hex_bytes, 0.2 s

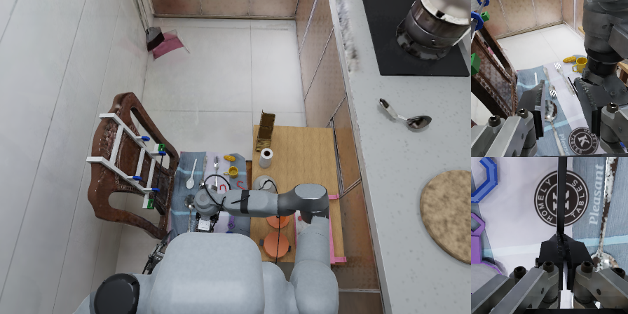R -119 1314 276, -12 99 2, -99 -12 8, 6. L -213 1090 181, 25 37 89, 96 6 -29, 28. Camera 1420, 1 91 41, 100 -1 0

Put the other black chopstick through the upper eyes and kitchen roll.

78E7FC7477CD80E828FFF86E81F89D7D5816891B84
